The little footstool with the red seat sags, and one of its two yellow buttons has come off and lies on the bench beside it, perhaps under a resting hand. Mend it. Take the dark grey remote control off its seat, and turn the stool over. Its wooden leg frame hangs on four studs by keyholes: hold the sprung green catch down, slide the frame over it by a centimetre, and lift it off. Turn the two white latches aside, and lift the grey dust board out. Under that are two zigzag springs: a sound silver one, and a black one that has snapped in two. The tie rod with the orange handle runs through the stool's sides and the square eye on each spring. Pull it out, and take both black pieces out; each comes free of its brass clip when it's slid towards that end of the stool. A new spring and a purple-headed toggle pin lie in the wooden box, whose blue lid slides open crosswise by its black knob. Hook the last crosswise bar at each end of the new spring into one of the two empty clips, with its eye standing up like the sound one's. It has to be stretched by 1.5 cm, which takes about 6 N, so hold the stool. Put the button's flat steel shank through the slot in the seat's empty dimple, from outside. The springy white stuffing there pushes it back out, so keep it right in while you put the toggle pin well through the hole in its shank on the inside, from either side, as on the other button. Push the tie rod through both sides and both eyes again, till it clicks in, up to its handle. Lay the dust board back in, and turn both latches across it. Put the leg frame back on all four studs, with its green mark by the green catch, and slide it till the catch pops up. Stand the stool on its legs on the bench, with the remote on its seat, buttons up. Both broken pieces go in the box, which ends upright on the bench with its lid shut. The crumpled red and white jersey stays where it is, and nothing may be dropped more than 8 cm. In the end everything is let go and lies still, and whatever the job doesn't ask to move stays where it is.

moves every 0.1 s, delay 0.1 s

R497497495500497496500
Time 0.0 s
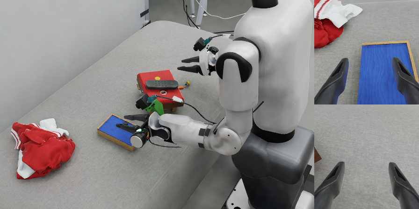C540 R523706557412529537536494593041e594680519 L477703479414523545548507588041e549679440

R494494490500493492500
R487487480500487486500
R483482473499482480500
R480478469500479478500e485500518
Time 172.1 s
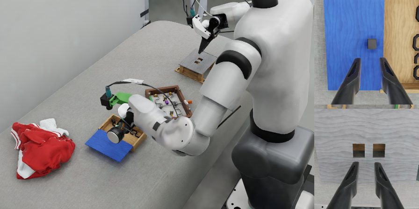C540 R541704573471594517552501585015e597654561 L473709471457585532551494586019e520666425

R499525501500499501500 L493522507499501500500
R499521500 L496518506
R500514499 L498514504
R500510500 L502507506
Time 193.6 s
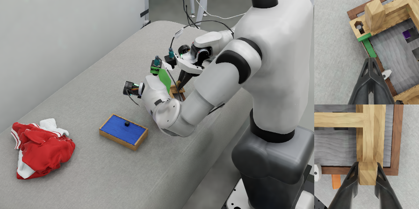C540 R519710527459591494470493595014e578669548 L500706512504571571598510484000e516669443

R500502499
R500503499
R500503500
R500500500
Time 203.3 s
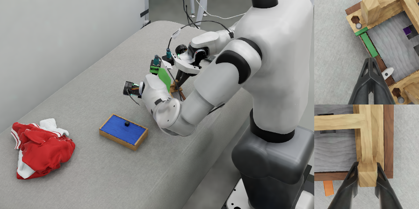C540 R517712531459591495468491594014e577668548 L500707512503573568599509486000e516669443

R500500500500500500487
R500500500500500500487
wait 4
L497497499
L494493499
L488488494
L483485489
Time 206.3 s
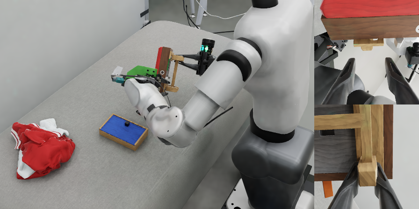C540 R517682529405471487516421559014e593671546 L510686496548554569518417553029e514663428

L501501500
hold
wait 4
L503503503
L505506506
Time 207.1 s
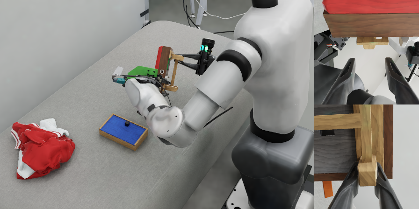C540 R517682530405471488517421559014e594672544 L510687496549555568518417554029e514663428

L507509508499501499500
L509510509
L508508510
L507507509
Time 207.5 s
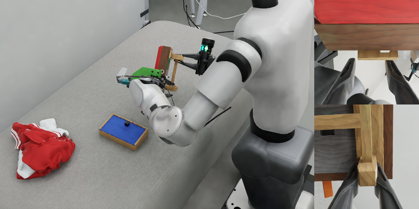C540 R517682530405470488517421559014e594672544 L513690500550555567518418554029e515665431

L506506508
L505506507
L502503503
hold
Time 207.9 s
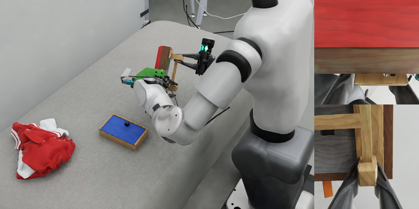C540 R517682530405470488517421559014e594672544 L516693502550555567517418554029e515667434

hold
hold
L500500500501500501470
L500500500500500500470
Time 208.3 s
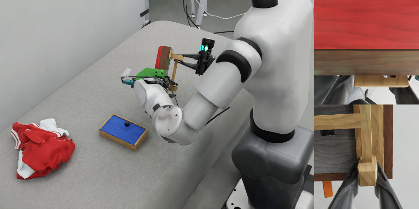C540 R517682530405470488517421559014e594672544 L516693503550555567518418554022e515667434

L500500500500500500485
L500500500500500500487
L500500500500500500487
L500500500500500500487
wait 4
R500500500500500500517
R500500500500500500517
R500500500500500500512
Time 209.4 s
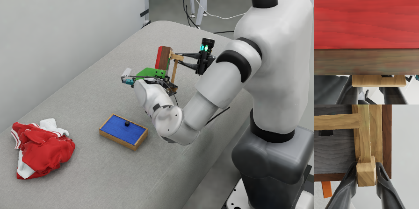C540 R517682530405470488517421559023e594672544 L516693503550555567518418554014e516667434

hold
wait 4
R504502500
R509503501
R517506502
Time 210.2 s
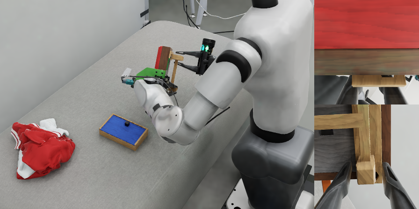C540 R518682530405470488517421559029e595672544 L516693503550555567518418554014e516667434

R524508503e522501491
R519506503e520502488
R513505502
R506502501
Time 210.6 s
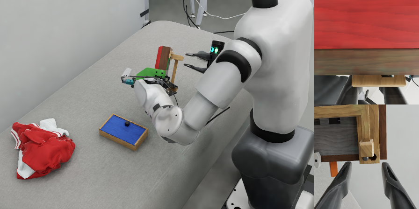C540 R526684531405470488517421559029e601672542 L516693503550555567518418554014e516667434

R502501501
hold
hold
R506499506 L498504500501499505490
R511498511 L497508501502499511490
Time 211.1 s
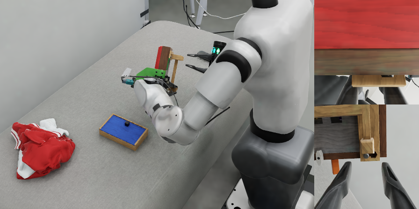C540 R528685531405470488517421559029e603671542 L516693503549555568519418554014e516667433

R523498522500501499500 L496515502503499520490
R533497532499501499500e527485502 L495519503504498527490
R534502540492506492512e530484499 L495521502504498530490
R532509546484512485512 L494521502505498531490
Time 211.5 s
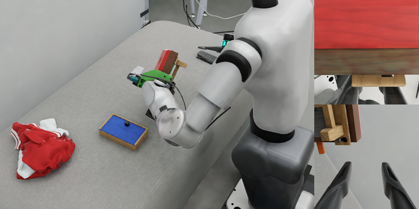C540 R538684543404472491517423562032e610666544 L513699504527564572544426550014e518668432

R522513540480514481506 L494518503505498528490
R512516533478516479500 L495515503504499525490
R508517529477516479500 L494514503504499526490
R506517528476516479500e506490503 L493514504505498528490
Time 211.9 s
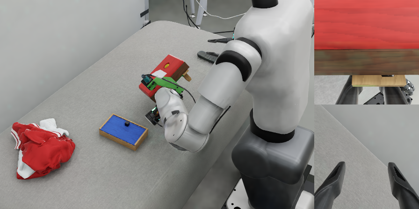C540 R546690560402502519514442580040e618658547 L510707505496564577571448547014e521670431

R506516528477516479500e503492504 L493514504505498529490
R506515528477516479500 L493514504505498530490
R506516528477516479500 L492512504505498531490
R505515528477516479500 L492511504505498530490
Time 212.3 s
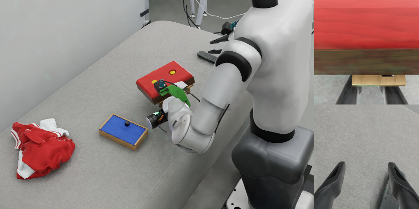C540 R549698572417544534521469593040e618655550 L506712507467549581586481547014e525673434

R505515528477516479500 L494514503504499522490
R504514529478516480500 L497517503503499514490
R504513527479516481500 L498515503501500507490
R504512525480515482500 L499512503
